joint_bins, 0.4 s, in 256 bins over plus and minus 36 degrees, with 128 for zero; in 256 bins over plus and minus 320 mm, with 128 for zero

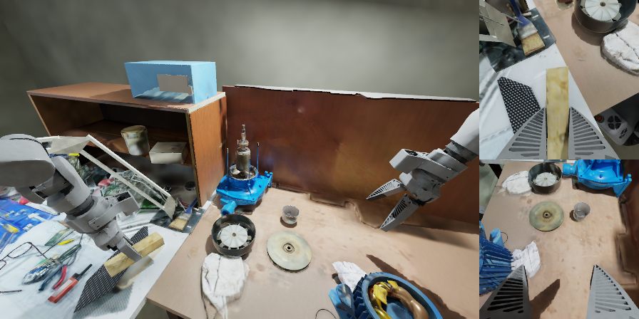R joints 85 -77 -152 -80 39 -4 71, 492 -421 203, 11 40 -91, 96 -27 0, 119. L joints -91 81 162 -117 -66 52 -20, 431 349 94, 17 -17 -97, -71 -71 0, 40. Base. Camera 45 22 651, 87 -1 -50, -1 -100 0

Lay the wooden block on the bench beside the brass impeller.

128 128 128 128 128 128 128 255 129 124 123 127 121 130 135 71 128 128 128
